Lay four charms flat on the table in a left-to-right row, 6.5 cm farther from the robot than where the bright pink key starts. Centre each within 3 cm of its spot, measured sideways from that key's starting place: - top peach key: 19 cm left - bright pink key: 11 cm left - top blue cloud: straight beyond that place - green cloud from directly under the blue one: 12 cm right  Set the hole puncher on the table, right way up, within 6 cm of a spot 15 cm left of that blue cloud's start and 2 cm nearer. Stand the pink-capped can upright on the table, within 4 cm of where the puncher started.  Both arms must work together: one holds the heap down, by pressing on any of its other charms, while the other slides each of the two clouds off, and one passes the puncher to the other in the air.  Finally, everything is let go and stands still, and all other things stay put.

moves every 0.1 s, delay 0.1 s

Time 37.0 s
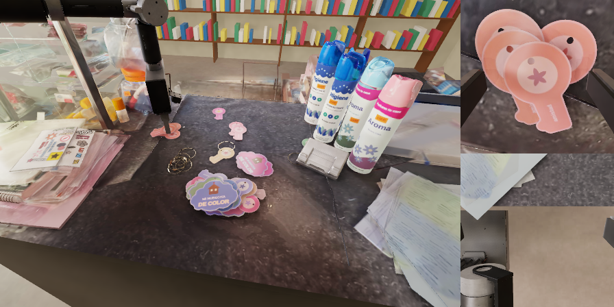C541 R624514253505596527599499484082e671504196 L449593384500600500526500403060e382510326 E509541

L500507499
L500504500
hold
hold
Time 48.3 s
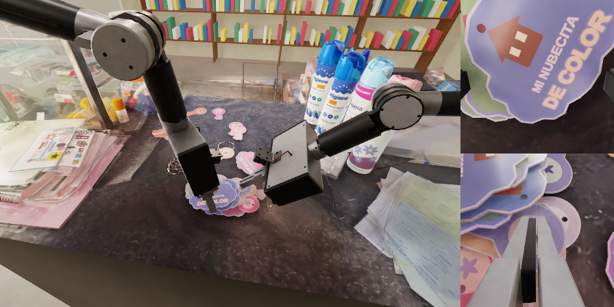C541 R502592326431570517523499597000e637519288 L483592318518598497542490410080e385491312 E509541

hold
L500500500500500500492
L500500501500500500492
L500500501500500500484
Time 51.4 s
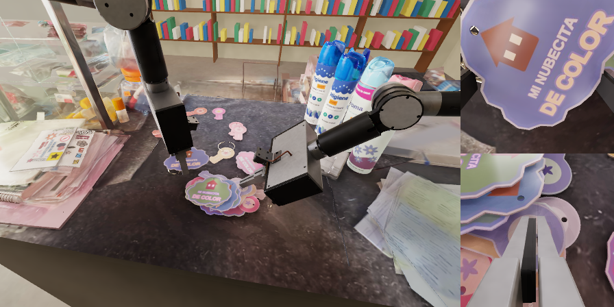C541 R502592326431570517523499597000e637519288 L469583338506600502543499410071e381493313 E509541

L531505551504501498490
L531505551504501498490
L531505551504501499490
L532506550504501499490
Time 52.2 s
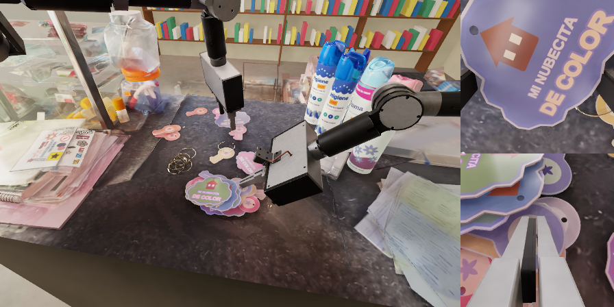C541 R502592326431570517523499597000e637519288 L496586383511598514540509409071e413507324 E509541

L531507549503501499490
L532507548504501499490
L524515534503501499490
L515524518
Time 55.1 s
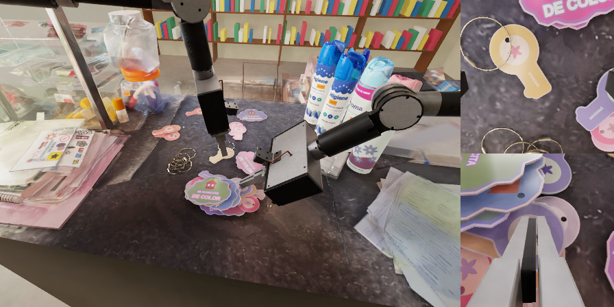C541 R502592326431570517523499597000e637519288 L489585350517599500518497402083e393502322 E509541

L477498441498503499500
L480500449
L483501457
L490500477
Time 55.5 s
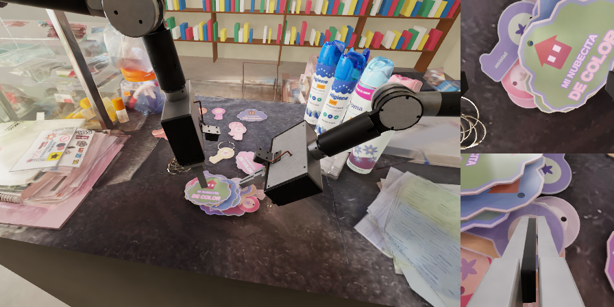C541 R502592326431570517523499597000e637519288 L480585327517598496515494401083e381498317 E509541

L497499494
hold
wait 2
L501508500
L502516499498499501500
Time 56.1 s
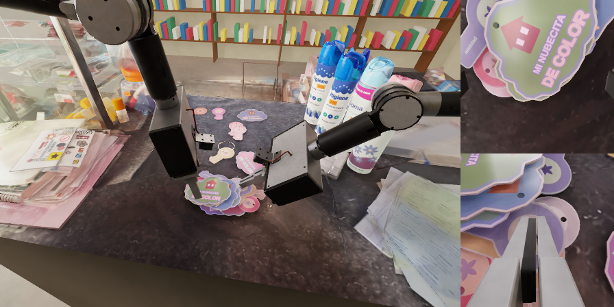C541 R502592326431570517523499597000e637519288 L479585323518598497514494401083e379497316 E509541

L501516498
L501514498499499500500
L500510499
L500507499
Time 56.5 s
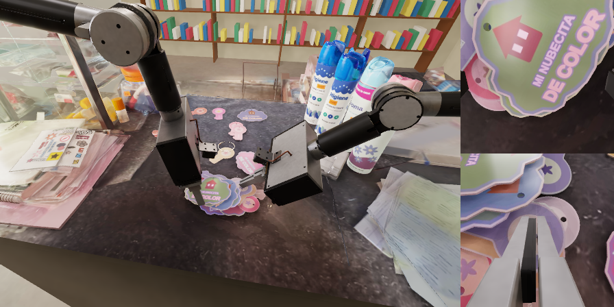C541 R502592326431570517523499597000e637519288 L480591323517598495516492402083e380498317 E509541

L501503500
hold
hold
hold
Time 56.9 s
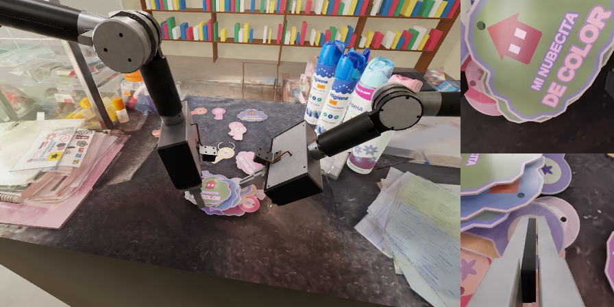C541 R502592326431570517523499597000e637519288 L480592322517598495516492402083e381499317 E509541

L500503499
L500505499
L500503500
hold
L500500501499500500490
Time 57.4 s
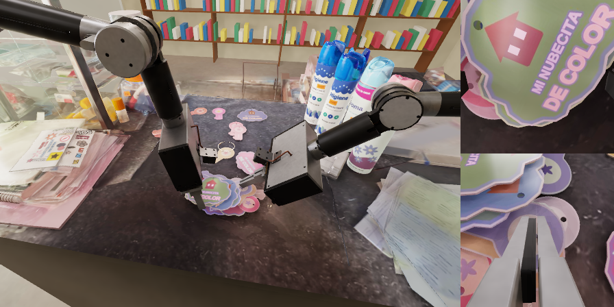C541 R502592326431570517523499597000e637519288 L480593322517598495516492402083e381499318 E509541

L500500502499500500490
L500500501500500500484
L500500501500500500486
L500499500500500500490
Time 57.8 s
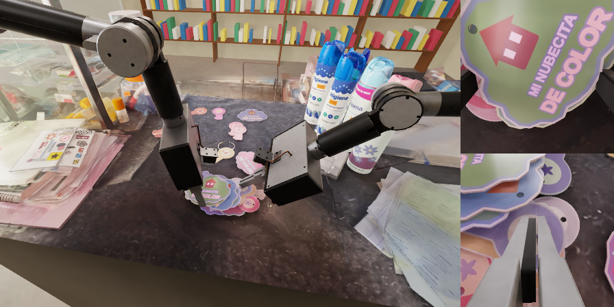C541 R502592326431570517523499597000e637519288 L480593323517598495516492402071e381499318 E509541

L500499500500500500490
L500499500500500500490
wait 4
L498498501
L497495501
L488495502500500502490
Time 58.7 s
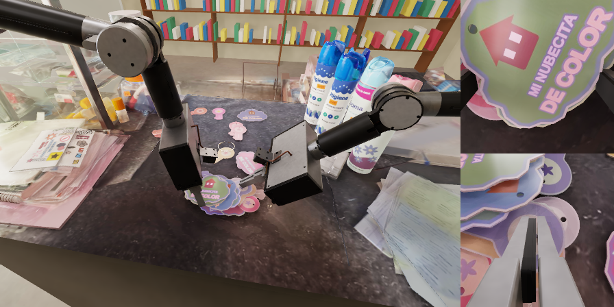C541 R502592327431570517523499597000e637519288 L479593323517598494516492402071e380499318 E509541

L480496503501500504490
L475497503502499505490
L472497503502499506490
L471497504502500506490
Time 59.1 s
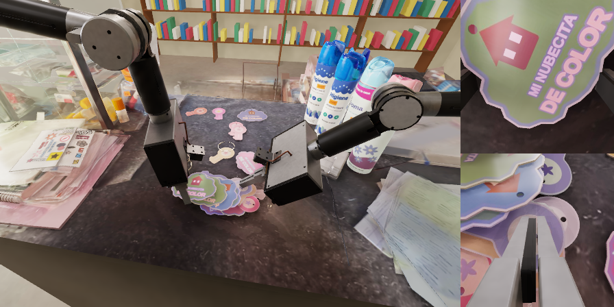C541 R502592327431570517523499597000e637519288 L471592324511599496517494402071e377498316 E509541

L471497504502500505490e484502496
L484498502501500503490e489503499
L497499501
hold
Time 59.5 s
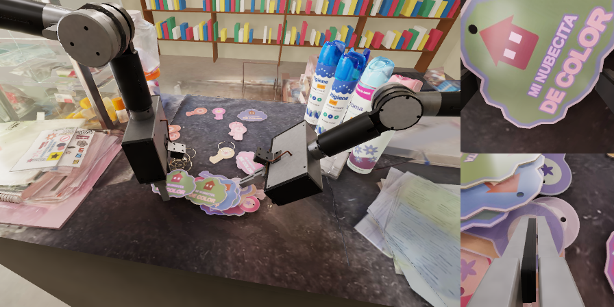C541 R502592327431570517523499597000e637519288 L461591325505600498517497402071e372498314 E509541

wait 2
L501490513
L502480527
L513480537502499498490
L523483542503499497490
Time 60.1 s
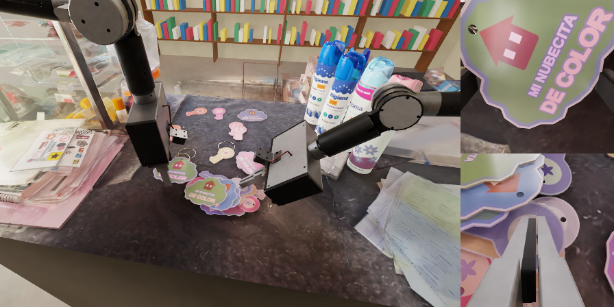C541 R502592327431570517523499597000e637519288 L463586333505600499518498402071e374498315 E509541

L535492542504500497490
L543500540506499496490
L546504539506499496490
L546504539505500496490
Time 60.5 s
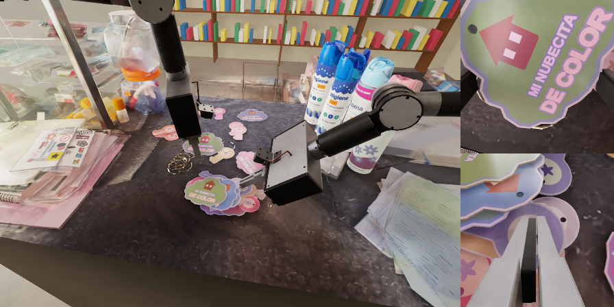C541 R502592327431570517523499597000e637519288 L478583351511599506519504402071e386499319 E509541

L546504539505500496490
L546504539506499496490
L547504539506499496490
L546504539506500496490
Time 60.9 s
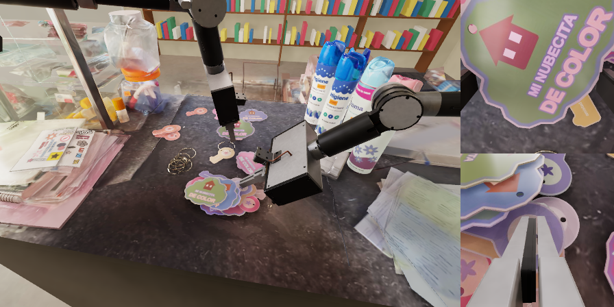C541 R502592327431570517523499597000e637519288 L498584368517597515520511403071e403504323 E509541

L546504538506500496490
L547504538505499496490
L547505538505499496490
L547505538506499496490
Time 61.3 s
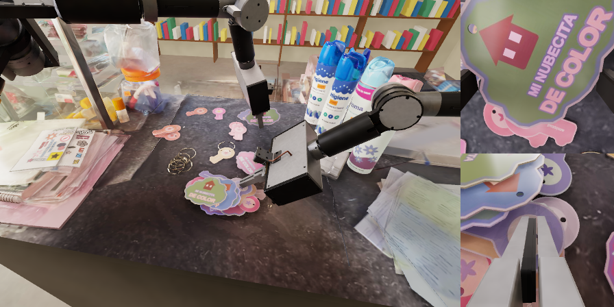C541 R502592327431570517523499597000e637519288 L518585385524594523522518404071e422512325 E509541

L547505538506499496490
L547505537505500496490
L534514525503500497490
L521523513502499498490
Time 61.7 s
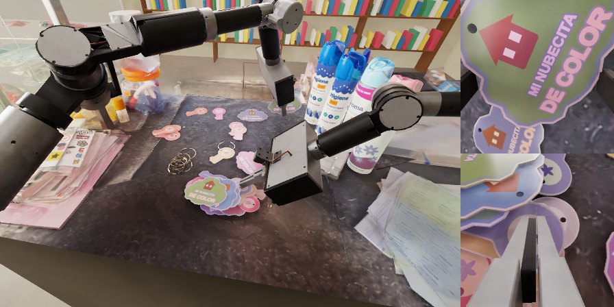C541 R502592327431570517524499597000e637519288 L536586401529590532523525406071e443525323 E509541

L509520506
L502514501
L500506500500500500514
L500502500500500501512
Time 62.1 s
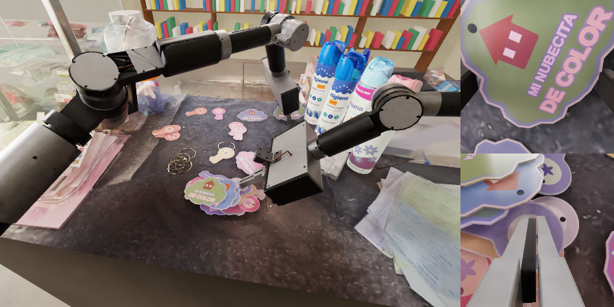C541 R502592327431570517523499597000e637519288 L540593403530590533524526407074e449532322 E509541

L500500500500500500505
hold
hold
hold
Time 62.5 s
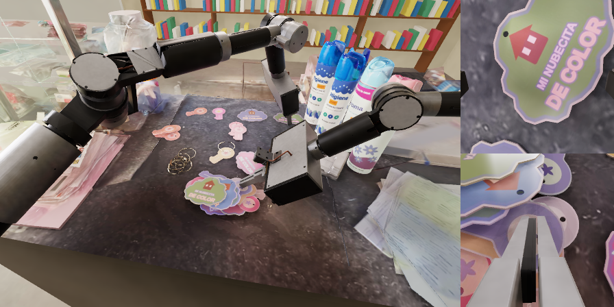C541 R502592327431570517523499597000e637519288 L540594403530590533525526407083e449532322 E509541

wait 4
R500493500 L500487500
R500485500 L500474500
R500477498500501500514 L501471494499505499500
R501471496500502499507 L502473488498509498500
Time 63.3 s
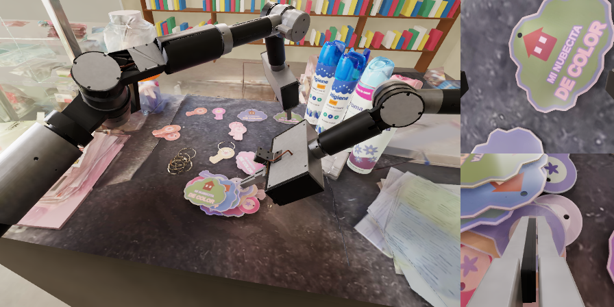C541 R502591326432571516523500597004e636517287 L540588403530590532523526406083e449531322 E509541

R503471488499507497515 L502482475495518496500
R505474481498512495516 L503491463493527494500
R507475479498512493525 L501493459492530493500
R506475478498512493520 L501493459492530493500
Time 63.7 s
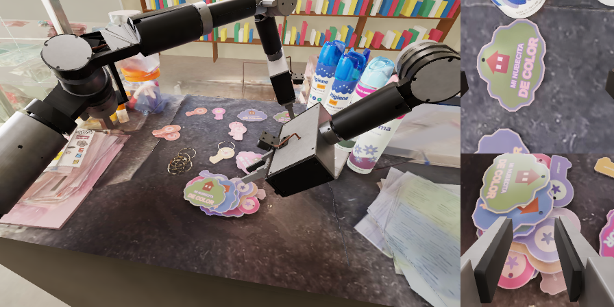C541 R504579320438575522536502593031e634503278 L541581391542589514493518402083e442527325 E509541

R506475478498513494525 L502494459491530493500
R506475478499513494520 L502495459491529493500
R506475478499512493524 L504498458492526494500
R506476478498512493519 L504499458494523495500
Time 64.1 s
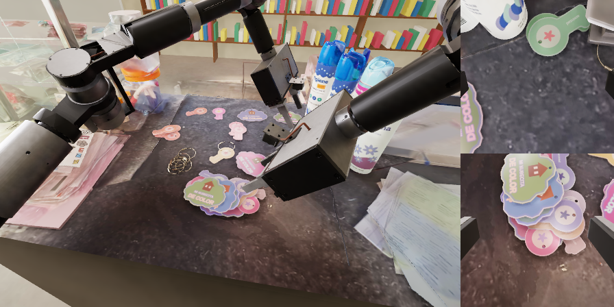C541 R507569311450581530554502584070e627485264 L541579373549585482452509413083e439532328 E509541

R502485488499507497505 L504502458497512497500e477498510
R499495497 L502504459
R500500500 L496502477
L497499495
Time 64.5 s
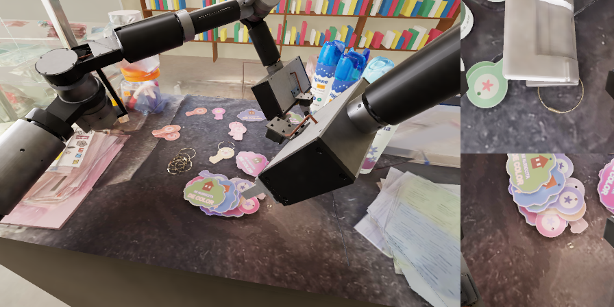C541 R508564306456584533561500579082e623478256 L542581355548582470439507421083e433532330 E509541

hold
hold
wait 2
L507512496500499500500
L513524493
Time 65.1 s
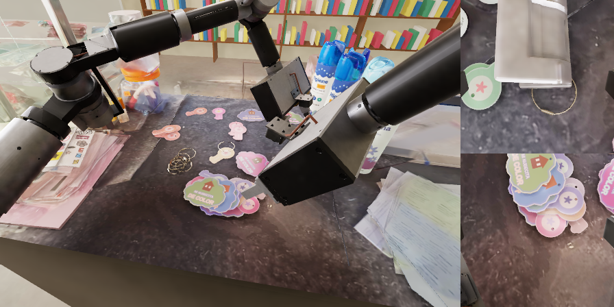C541 R508564306456584533561500579082e623478256 L543581355549582470439508421083e432532331 E509541

L514527491
L514525491
L510519492
L507513495
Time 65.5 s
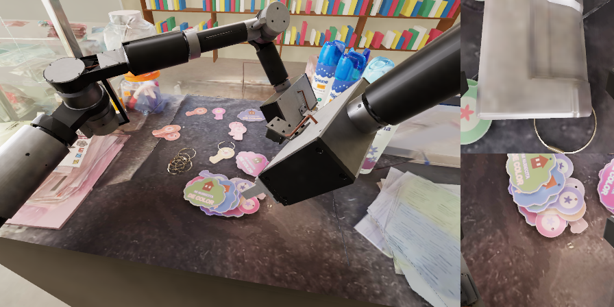C541 R508564306456584533561500579082e623478256 L548591352549582471440508421083e434536331 E509541

L503506498499499500463
L501502499499499500463
L500500500500500500480
L500500500500500500479
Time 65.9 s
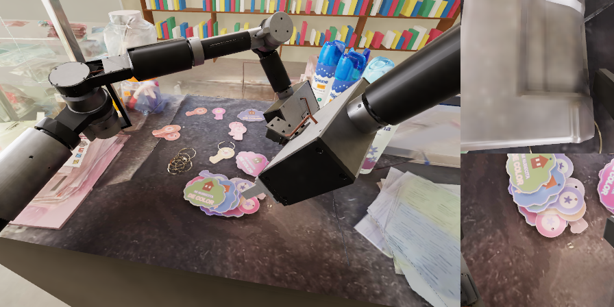C541 R508564306456584533561500579082e623478256 L550593351549582470440507420067e435537331 E509541

L500500500500500500479
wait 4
L499485500
L498471499
L488467497
L478470494
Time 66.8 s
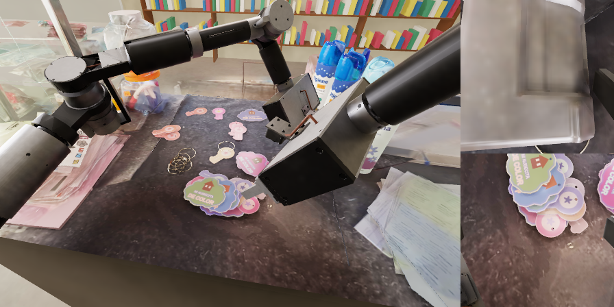C541 R508564306456584533561500579082e623478256 L548588350549582470440507420067e433534331 E509541

L465480491
L456489488
L451492488
L452493488
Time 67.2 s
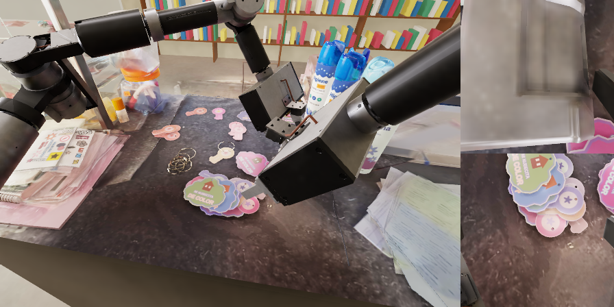C541 R508564306456584533561500579082e623478257 L533581346549582470440507420067e415529334 E509541

R502496512 L452493488
R504493523 L452493487
R504492528500499500500 L452493487
R504492528 L452493488
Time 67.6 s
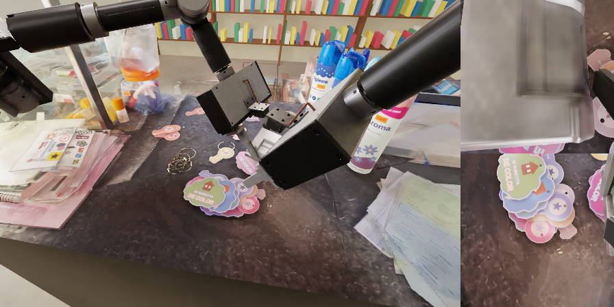C541 R509563312457584533560500580082e623480259 L513579340549582470440507420067e393527334 E509541

R503492527 L457494489
R504492527 L461494489
R502496516 L478496494
R500499504 L494498500
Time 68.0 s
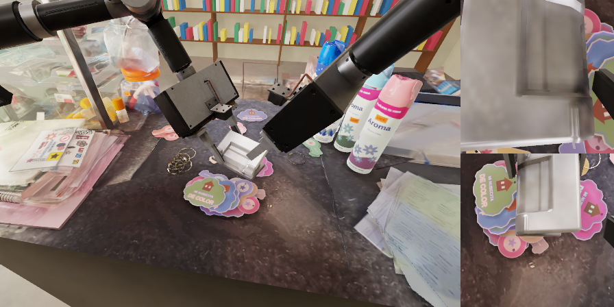C541 R510559323457584533560499580082e624483264 L496577335549582470440507420067e376527332 E509541

hold
hold
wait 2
R495512503
R489525506
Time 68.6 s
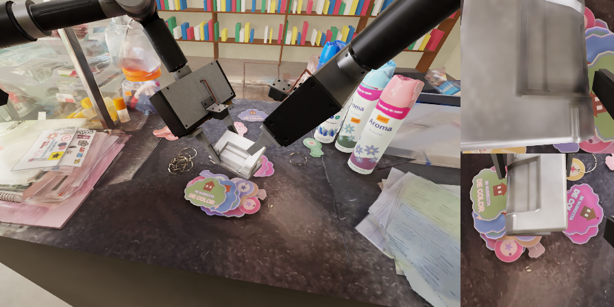C541 R509560324456583533560500580082e623484266 L495576335549582470440507420067e375527332 E509541

R487531507
R487531508
R488528507
R489525507
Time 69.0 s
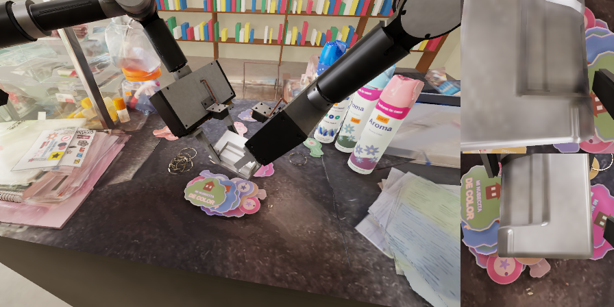C541 R505571327456584533560500580082e618486271 L495576335549582470440507420067e375527332 E509541

R491518506
R494512504
R497505502500500500463
R499501500500500500463
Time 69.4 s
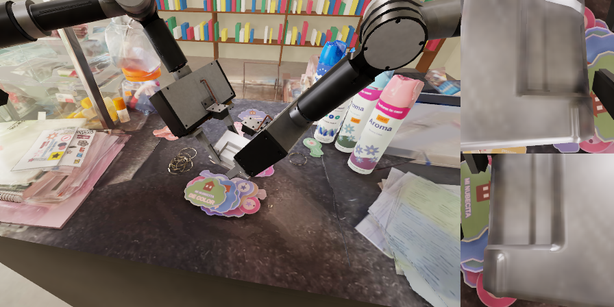C541 R502578329457584533560500580073e614488275 L495576335549582470440507420067e375527332 E509541

R500500500500500500482
R500500500500500500482
R500500500500500500482
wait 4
L500499499500500500516
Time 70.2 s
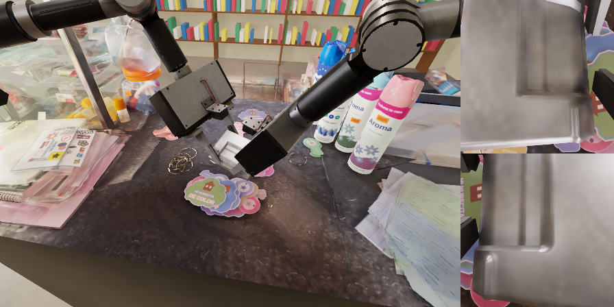C541 R502579330457584533560499580064e614488275 L495576335549582470440507421067e375527332 E509541

L500500499500500500516
L500500500500500500507
hold
hold
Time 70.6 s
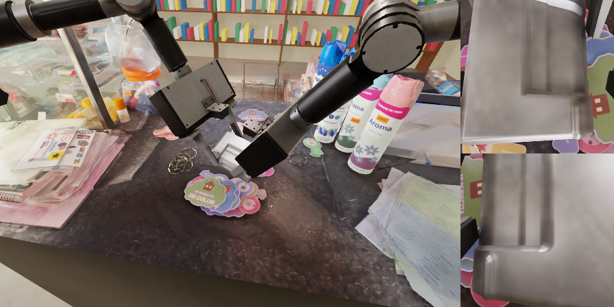C541 R502579329457584533560499580064e614488275 L496576335549582470441507420083e375527331 E509541

hold
L493488504
L487477508
L484472512
L483472513
R484500496500497500490 L483476521505501507500
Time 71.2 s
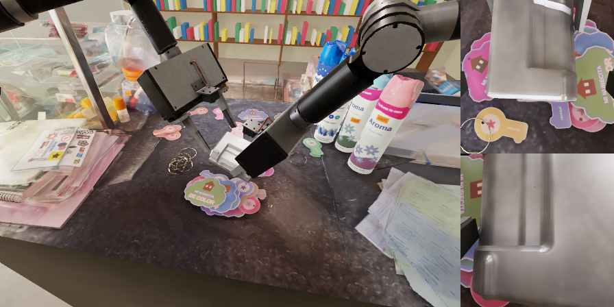C541 R502579329457584533560499580064e612488276 L489566339549582470440506420083e375522330 E509541

R467502492500493500490 L482480528509501514500
R454504488500490500490 L485486533512501519500
R448504486500490500490 L486492538514501522500
R445504485499490500490 L488494536513501522500
